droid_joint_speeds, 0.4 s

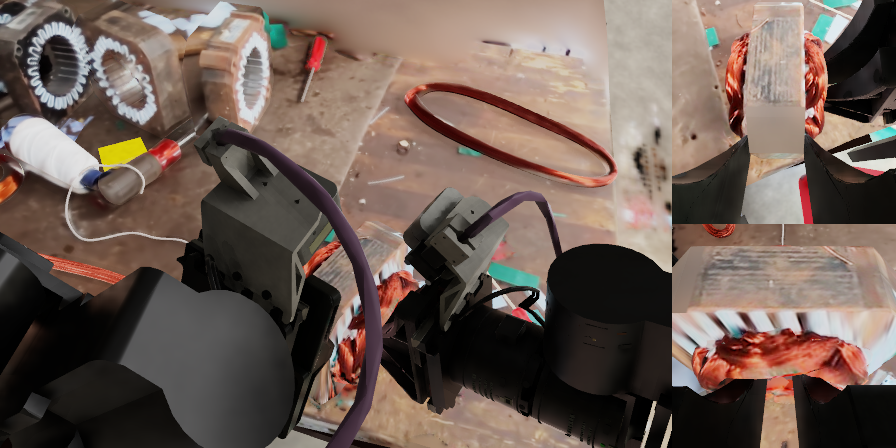R joints 62 87 3 71 2 0, 155 -30 53, 48 84 -23, 87 -49 1, 18. L joints -92 74 34 -7 -54 -40, 113 20 104, 79 -44 -43, -49 -87 -1, 40. Camera -104 -29 454, 68 8 -73, 12 -99 1

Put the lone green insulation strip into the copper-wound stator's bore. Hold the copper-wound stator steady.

[-0.04, 0.01, -0.03, 0.06, -0.03, 0.00, 0.62, 0.00, 0.00, 0.00, 0.00, 0.00, 0.00, 0.62]
